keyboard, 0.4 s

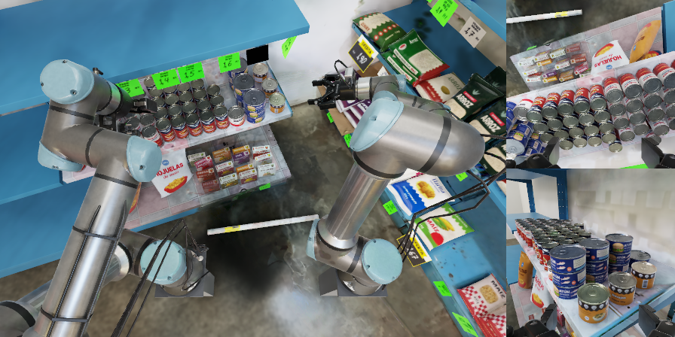R 202 880 770, -90 37 24, 26 -1 97, 88. L -335 657 515, -1 88 47, -100 0 -3, 88. Camera 1589, -1 89 45, 100 2 0

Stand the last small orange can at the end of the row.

esc
